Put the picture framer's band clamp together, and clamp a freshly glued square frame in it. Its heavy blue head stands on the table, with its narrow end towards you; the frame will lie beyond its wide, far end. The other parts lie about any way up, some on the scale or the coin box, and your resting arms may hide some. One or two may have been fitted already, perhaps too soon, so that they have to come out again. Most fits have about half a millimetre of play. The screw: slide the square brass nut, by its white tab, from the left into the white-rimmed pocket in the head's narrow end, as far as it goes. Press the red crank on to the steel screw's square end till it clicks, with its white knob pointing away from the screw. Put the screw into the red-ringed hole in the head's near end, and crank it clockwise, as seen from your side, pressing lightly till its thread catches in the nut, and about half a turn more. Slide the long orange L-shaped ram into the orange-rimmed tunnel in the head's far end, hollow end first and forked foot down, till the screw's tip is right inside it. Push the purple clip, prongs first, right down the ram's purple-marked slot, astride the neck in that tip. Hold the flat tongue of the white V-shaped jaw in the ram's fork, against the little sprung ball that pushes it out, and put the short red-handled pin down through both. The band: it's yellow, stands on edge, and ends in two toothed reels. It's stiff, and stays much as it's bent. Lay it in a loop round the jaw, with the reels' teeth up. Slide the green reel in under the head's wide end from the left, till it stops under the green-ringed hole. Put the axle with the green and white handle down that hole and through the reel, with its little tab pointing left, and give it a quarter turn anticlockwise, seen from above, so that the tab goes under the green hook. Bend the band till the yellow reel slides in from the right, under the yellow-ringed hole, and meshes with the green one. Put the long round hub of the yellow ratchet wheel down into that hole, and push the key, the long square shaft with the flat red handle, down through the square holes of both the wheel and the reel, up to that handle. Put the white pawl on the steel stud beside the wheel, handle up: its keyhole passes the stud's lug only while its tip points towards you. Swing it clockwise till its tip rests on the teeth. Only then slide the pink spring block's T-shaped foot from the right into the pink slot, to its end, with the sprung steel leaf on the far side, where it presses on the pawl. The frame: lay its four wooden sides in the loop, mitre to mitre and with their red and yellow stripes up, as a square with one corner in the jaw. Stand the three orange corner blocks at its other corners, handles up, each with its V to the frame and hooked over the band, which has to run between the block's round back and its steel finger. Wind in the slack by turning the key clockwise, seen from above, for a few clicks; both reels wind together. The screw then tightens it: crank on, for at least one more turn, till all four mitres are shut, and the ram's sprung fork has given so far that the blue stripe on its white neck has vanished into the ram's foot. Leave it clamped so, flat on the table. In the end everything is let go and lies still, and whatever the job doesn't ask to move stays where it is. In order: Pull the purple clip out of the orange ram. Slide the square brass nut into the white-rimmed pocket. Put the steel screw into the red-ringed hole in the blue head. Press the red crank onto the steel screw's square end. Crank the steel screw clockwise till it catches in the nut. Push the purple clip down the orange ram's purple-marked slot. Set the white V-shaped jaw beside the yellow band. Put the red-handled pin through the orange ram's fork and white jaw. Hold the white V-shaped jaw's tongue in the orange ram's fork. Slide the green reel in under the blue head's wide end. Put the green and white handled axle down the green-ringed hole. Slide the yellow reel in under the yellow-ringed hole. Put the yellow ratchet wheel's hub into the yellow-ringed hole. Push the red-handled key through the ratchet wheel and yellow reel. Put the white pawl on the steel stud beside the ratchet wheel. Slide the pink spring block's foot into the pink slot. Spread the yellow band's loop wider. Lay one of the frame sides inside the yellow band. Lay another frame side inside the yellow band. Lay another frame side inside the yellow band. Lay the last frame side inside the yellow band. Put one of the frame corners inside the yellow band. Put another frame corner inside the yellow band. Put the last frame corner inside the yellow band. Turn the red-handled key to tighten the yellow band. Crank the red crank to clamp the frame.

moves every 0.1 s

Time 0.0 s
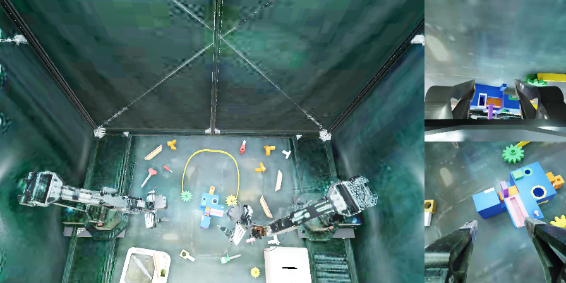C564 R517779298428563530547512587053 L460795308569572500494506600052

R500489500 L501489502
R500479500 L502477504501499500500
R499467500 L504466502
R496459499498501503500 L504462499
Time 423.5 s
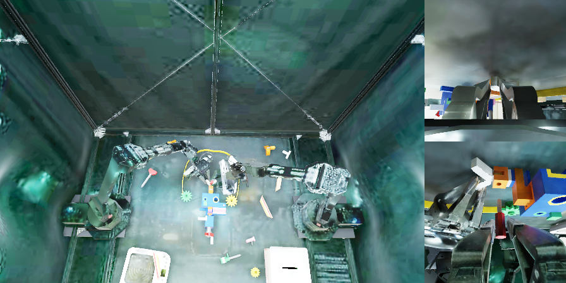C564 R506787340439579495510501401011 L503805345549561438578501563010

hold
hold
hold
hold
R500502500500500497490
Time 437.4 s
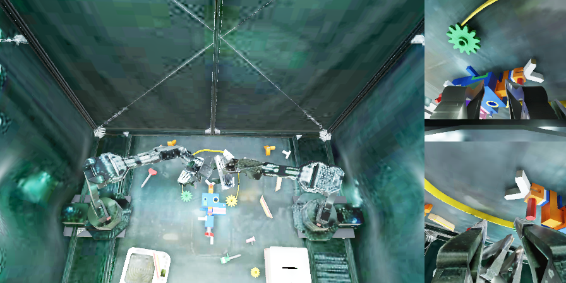C564 R505789350448585511526528408030 L491790337533585459551521583026

R503504523519488499500 L481505488509486512500
R503505522519487499505 L481507489510485510505
R503507521519487499505 L481507490510485508505
R503508520518487498500 L481508491510485506500
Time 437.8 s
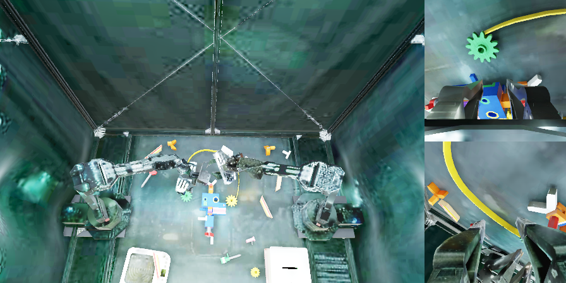C564 R505788358444580523538549422034 L485790333529592475531515594030

R503508519518487497500 L482509492510485505500
R503510517518486497500 L483511492510485502500
R502509516518486497500 L484512491510485500500
R502509515518486497505 L486512493509487498500
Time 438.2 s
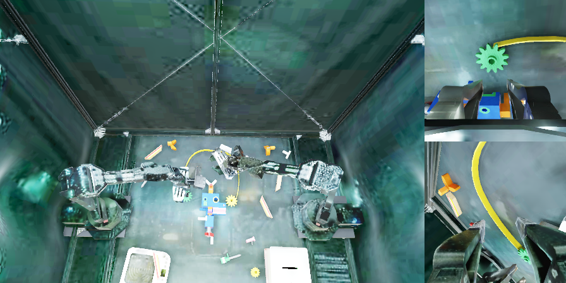C564 R504787364441574531550564441035 L480792330532595492511505599031

R502509514518485497505 L488513494507490498500
R502508508512490497500 L491511497505495499500
R502508507511491497500 L495509500503499500500
R502509507512489497500 L496508501
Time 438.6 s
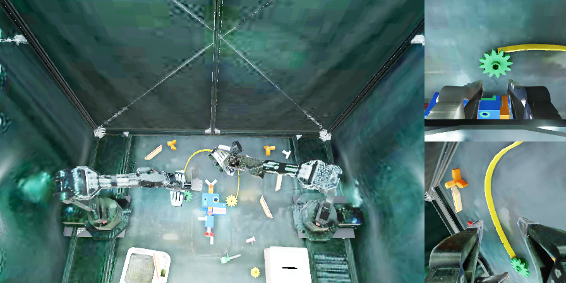C564 R504787368438570536557572460038 L478793328535594499505500600031

R502509506510490497500 L496508501
R502509506511489497500 L496507501
R501509506514487497500 L497507501
R500508506516485497505 L497507501
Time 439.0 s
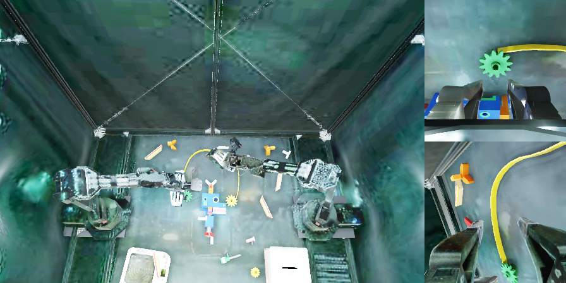C564 R503786370433565537562576480039 L478793328535594499505500600031

R500508506516485497505 L497507501
R501509503510491497500 L497507501
R503509501505496498500 L497507501
R503509499 L497507501
